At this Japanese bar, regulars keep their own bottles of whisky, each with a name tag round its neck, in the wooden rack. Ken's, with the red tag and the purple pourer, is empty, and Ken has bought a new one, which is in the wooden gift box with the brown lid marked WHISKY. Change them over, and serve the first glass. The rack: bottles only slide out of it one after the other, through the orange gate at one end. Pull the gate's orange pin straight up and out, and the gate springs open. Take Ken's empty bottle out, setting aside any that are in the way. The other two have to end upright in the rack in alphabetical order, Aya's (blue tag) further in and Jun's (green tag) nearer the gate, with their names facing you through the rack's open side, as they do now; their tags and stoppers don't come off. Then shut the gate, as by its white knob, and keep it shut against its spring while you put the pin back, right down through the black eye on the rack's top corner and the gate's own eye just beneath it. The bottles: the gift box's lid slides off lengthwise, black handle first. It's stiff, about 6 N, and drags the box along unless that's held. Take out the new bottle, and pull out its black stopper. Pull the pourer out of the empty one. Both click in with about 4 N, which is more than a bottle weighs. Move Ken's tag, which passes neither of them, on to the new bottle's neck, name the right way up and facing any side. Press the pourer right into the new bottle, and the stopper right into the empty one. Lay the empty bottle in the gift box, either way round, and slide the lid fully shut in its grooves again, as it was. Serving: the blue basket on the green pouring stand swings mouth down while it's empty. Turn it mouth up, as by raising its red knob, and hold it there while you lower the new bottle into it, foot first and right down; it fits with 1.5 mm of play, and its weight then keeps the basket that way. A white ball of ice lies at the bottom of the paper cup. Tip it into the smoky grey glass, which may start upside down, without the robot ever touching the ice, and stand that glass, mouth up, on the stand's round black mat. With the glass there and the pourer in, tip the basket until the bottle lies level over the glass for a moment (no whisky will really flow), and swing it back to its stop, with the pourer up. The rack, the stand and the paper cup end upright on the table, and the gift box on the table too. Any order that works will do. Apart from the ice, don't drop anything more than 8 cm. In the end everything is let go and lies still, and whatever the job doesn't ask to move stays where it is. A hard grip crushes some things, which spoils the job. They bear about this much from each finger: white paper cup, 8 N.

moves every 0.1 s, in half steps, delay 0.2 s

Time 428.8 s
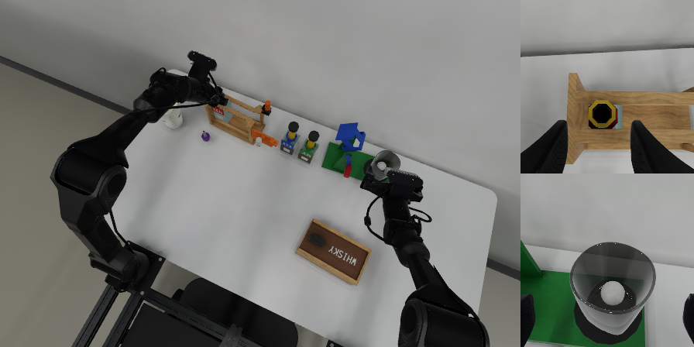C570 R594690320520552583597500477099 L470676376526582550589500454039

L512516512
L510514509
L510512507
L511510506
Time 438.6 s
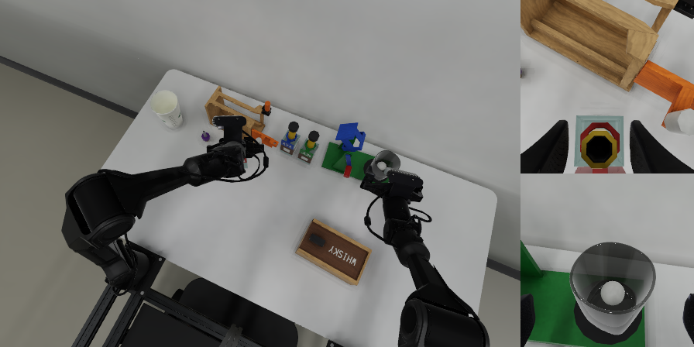C570 R594690320520552583597500477099 L487684340500582557600499502038

hold
L502478486
L504454470
L527440473500510500506
L556434477499520498506
L576452495501530497500
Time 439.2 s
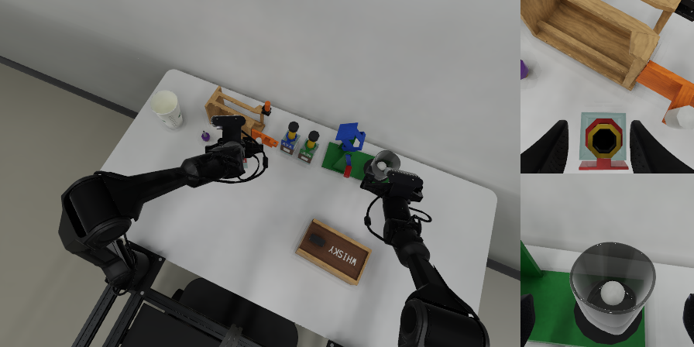C570 R594690320520552583597500477099 L488678338500582558600499501042

L586472506501534497500
L575492511500528500500
L578502513501530502500
L588500516504534498500
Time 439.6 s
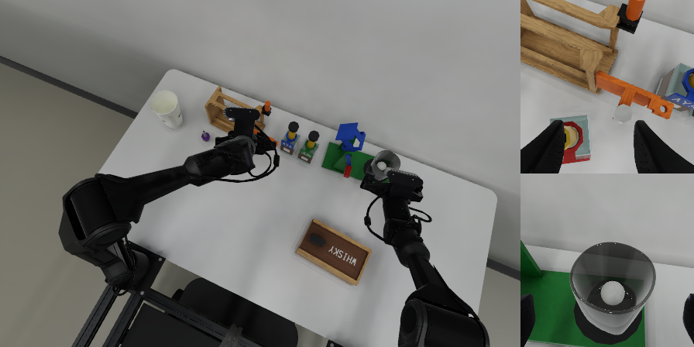C570 R594690320520552583597500477099 L498672339508581558599499487043

L580498513503532497500
L577496510505530496500
L569496509505526496500
L564496507505524496500
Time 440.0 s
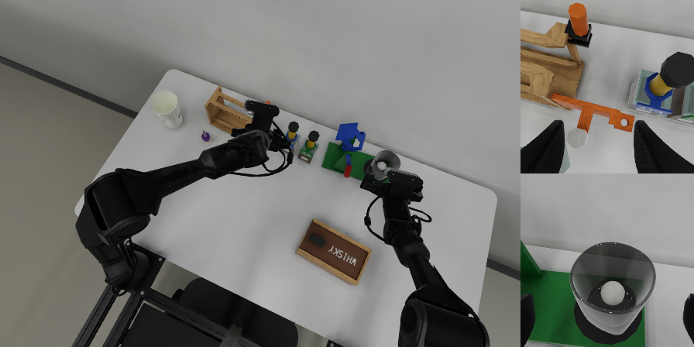C570 R594690320520552583597500477099 L509672343516580557596500473043

L557496505505520496500
L547498501503516497500
L541498499503514497500
L539498498503514497500
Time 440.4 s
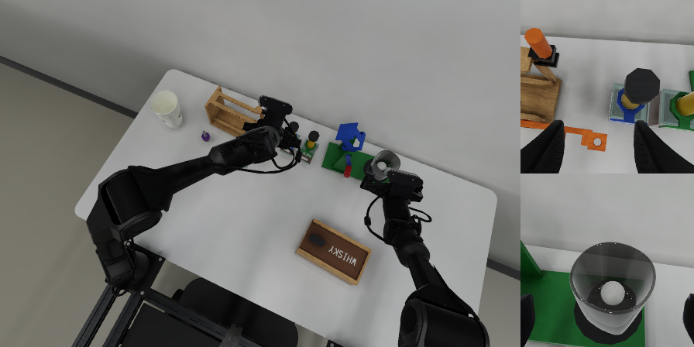C570 R594690320520552583597500477099 L516672345522579558593501464043

L536498497503512497500
L536498497502512495500
L534498498502512495500
L536496497502512495500
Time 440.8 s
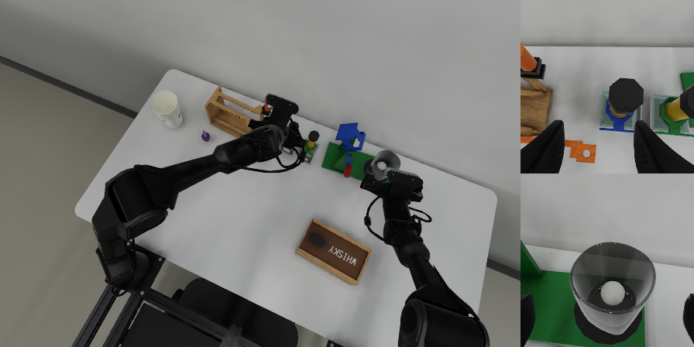C570 R594690320520552583597500477099 L519672346525578558591502459043

L530498498500510496500
L523498497500508496500
L519500494500506496500
L515498495
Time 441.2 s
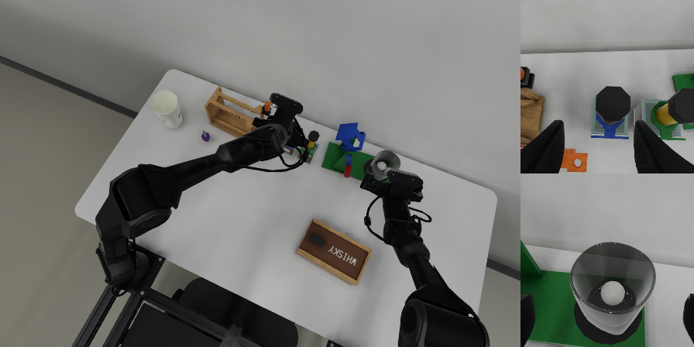C570 R594690320520552583597500477099 L522672346527577557590501456043

L515500495
L515500495
L513500494
L509500496
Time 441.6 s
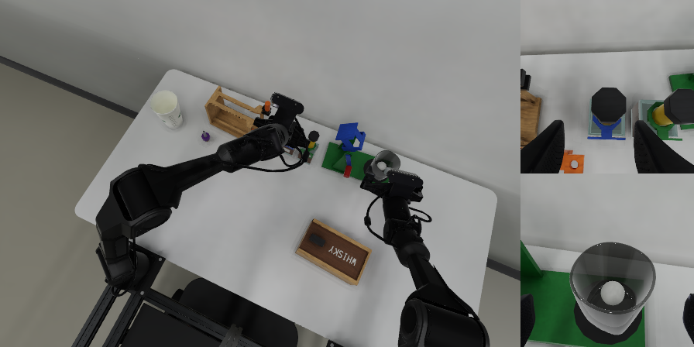C570 R594690320520552583597500477099 L522672346528577557589501455043

L505498498
hold
hold
hold
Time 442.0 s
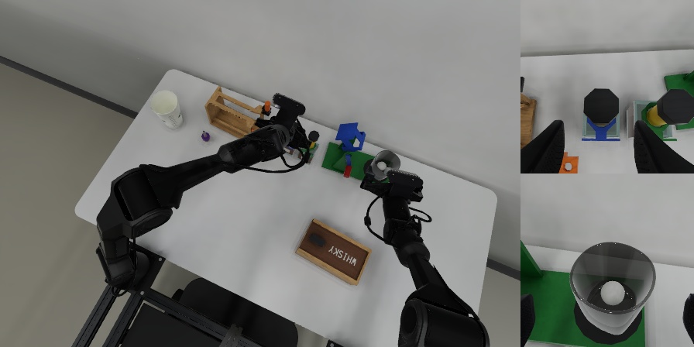C570 R594690320520552583597500477099 L523672346529577557589500454043

hold
L504510514
L508522527
L510530533
L508534534
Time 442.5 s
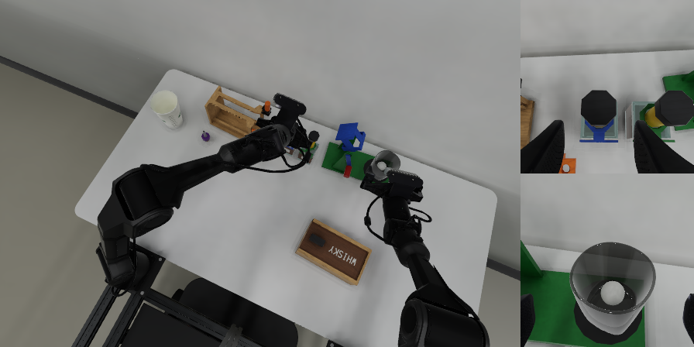C570 R594690320520552583597500477099 L526674347530577557588500453043

L506532532
L507528530
L503516523
L498506514
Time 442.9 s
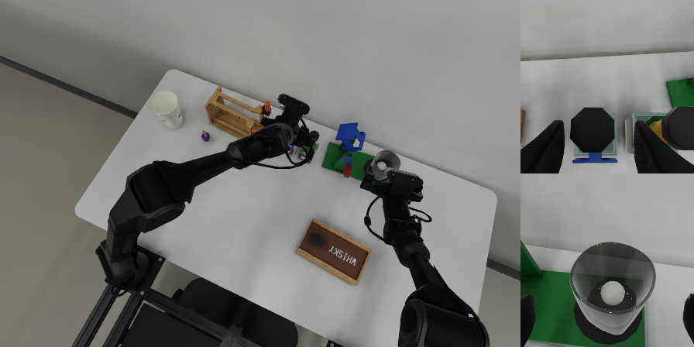C570 R594690320520552583597500477099 L528679351530577556588500453043

L495500509
L495498509
L493498510500500500460
L492498508500500500460
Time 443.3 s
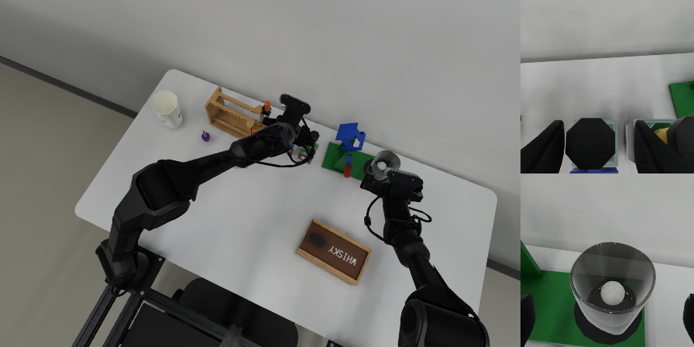C570 R594690320520552583597500477099 L528680351530577556588500453043

L494500505500500500472
L495500504500500500473
L496500502501500502473
hold
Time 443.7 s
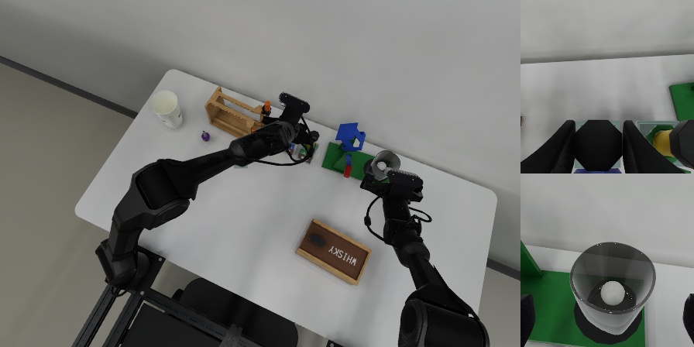C570 R594690320520552583597500477099 L528680352530577556588499453028

L488484503
L477468503
L459470512
L449474518
L452476519
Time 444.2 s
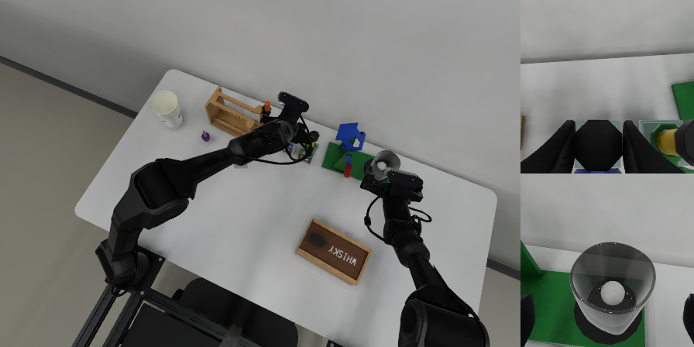C570 R594690320520552583597500477099 L525680353529578555588501452028

L464474518505500496490
L479474512504502494490
L486474508504502494490
L489474505504502494490
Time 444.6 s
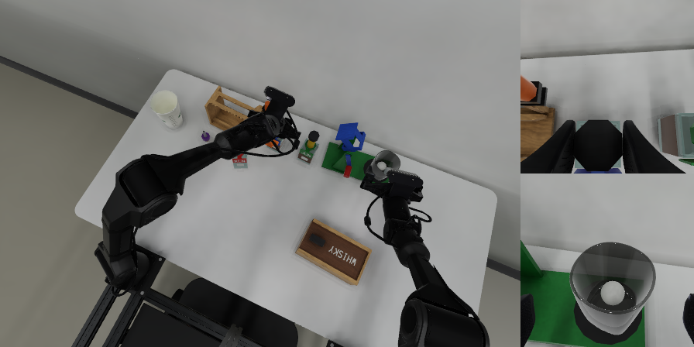C570 R594690320520552583597500477099 L516680356527579555589502454028

L489474505504500494490
L490474507504500494490
L490476507504500494490
L490474507504502494490
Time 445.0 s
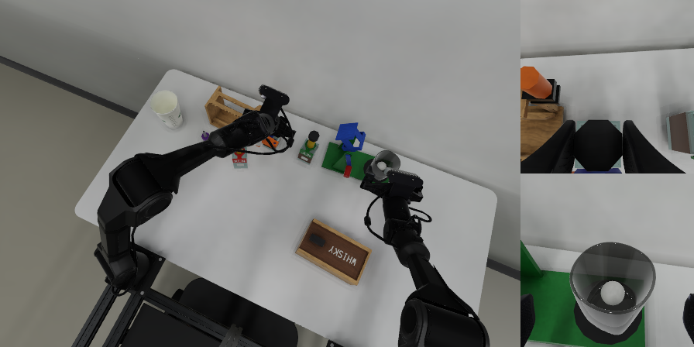C570 R594690320520552583597500477099 L514680357527579555589501454028

L494474505505502496490
L499474503505502496490
L503474501504502494490
L506474499504500494490
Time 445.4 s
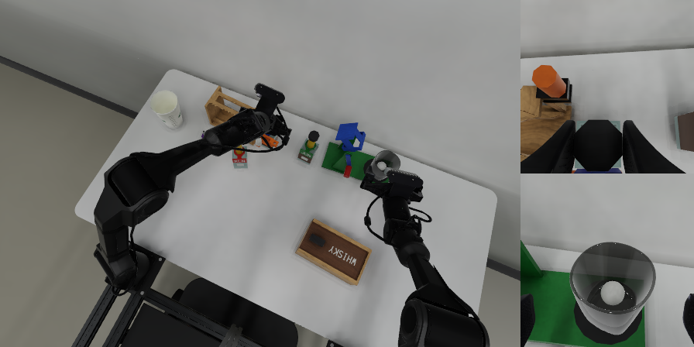C570 R594690320520552583597500477099 L511680358528579555588502453028

L506474499504500494490
L506474499504500494490
L504478500505500496490
L504482500
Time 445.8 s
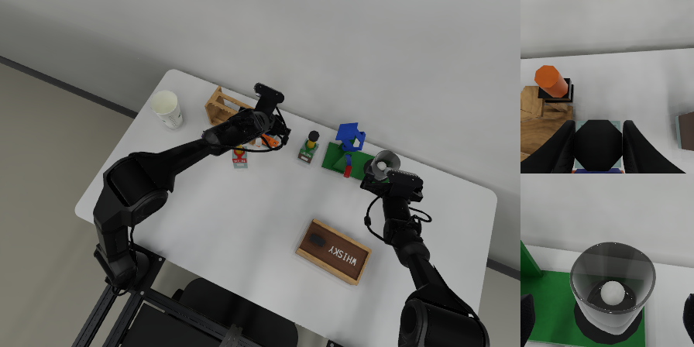C570 R594690320520552583597500477099 L511679358528579555588501453028

L504490500
L503496501
L503496501
hold
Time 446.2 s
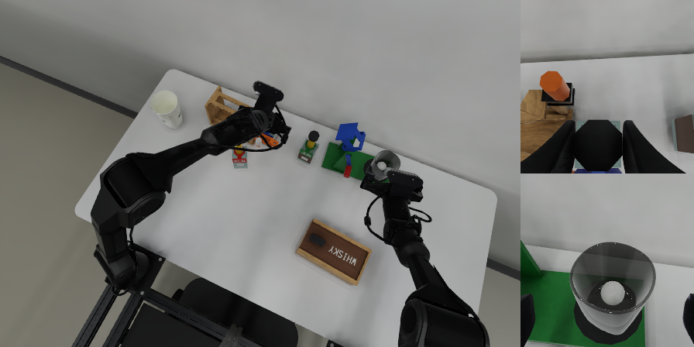C570 R594690320520552583597500477099 L511677358529578556589500454028

hold
hold
hold
hold
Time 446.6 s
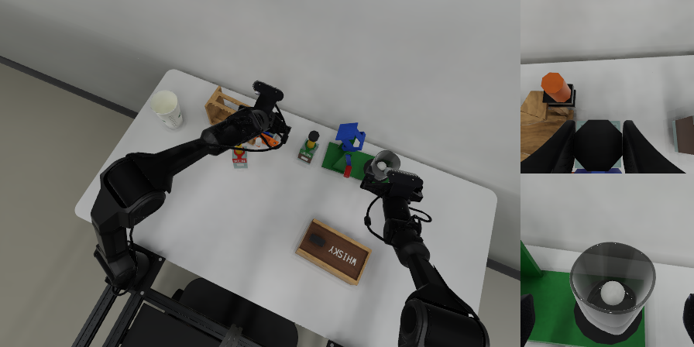C570 R594690320520552583597500477099 L511677358529577556589501454028

L495500504499502498490
L487500510498502496490
L480500513
L473504514497502497490
L473508512
L474508511
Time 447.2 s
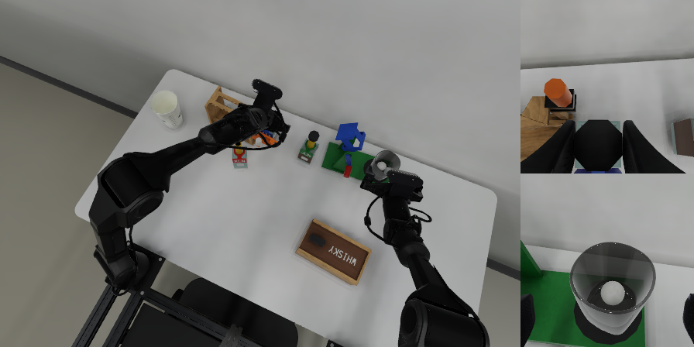C570 R594690320520552583597500477099 L510676360531577556588499452028

L482508508
L484508507
L484508507
L483512505
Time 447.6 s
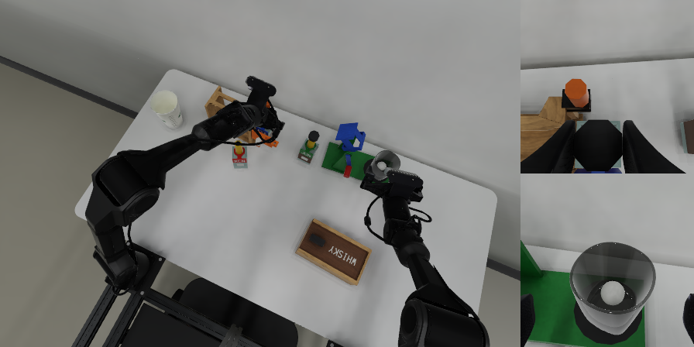C570 R594690320520552583597500477099 L508676361532577556588499452028

L485514505
L490512502
L492508501
L494508501
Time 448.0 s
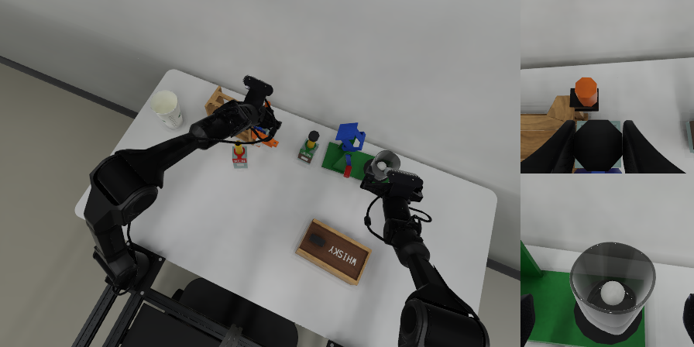C570 R594690320520552583597500477099 L506677362532577556587499452028

L494508501
L494506501
L496506500
hold
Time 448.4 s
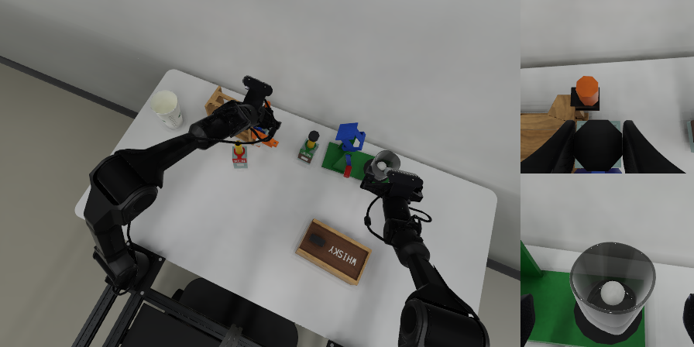C570 R594690320520552583597500477099 L506677362532577555587499452028

hold
hold
L491502504
L483502510
L473502514
